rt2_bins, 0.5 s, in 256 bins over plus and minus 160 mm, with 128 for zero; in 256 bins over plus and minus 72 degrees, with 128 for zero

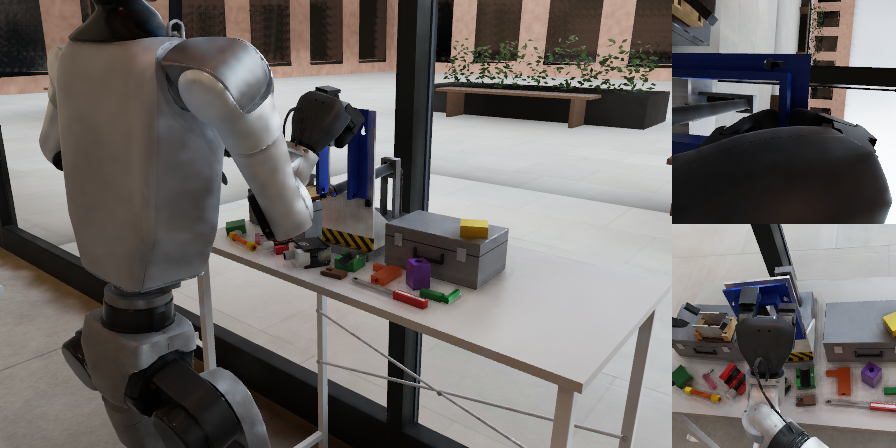R 367 6 254, 92 32 -20, 19 7 98, 8, tips -23 80 126, -23 95 123, -56 47 56. L 316 186 168, 26 -62 -74, 86 -19 47, 96, tips 18 22 124, 18 136 129, 44 34 51. Camera -389 -638 381, 72 62 -30, 65 -76 0

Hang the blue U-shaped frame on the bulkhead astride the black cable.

0 136 129 128 130 125 128 255 128 128 128 128 128 128 128 128 128 128 128 128 128 128 128 0 128 128 128 128 128 128 128 128 128
